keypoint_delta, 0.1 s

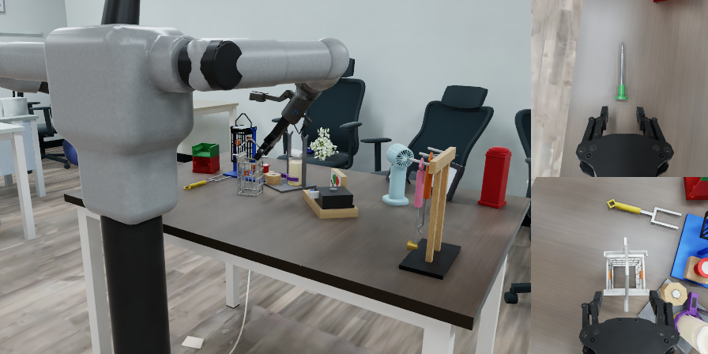R -10 287 1356, -55 82 17, 31 1 95, 72. L -426 357 1476, 25 86 44, 87 -1 -48, 44. Camera 417, 0 26 97, 100 0 0

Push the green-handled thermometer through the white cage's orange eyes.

R496511501498499497502499505 L500500500496500502504500498
